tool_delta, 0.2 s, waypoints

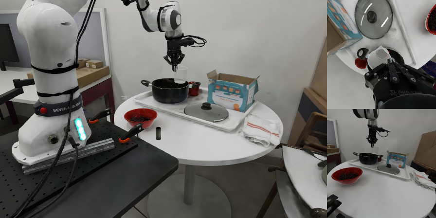R 64 262 1153, 6 100 4, -93 7 -37, 4. Camera 482, 0 40 91, 100 0 0

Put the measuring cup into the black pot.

R462483508503504509496
